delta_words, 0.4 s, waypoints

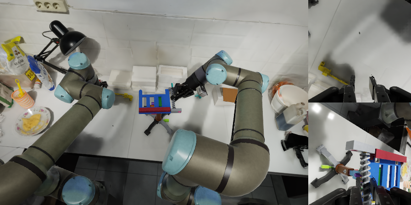R 118 767 546, -63 76 -14, -74 -65 -17, 19. L -291 805 590, -2 98 19, -92 6 -40, 27. Camera 1053, 1 83 56, 100 -2 0

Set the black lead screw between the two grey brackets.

R left 1 down 3 away 1 tipnear 3 close 19 L right 0 open 1
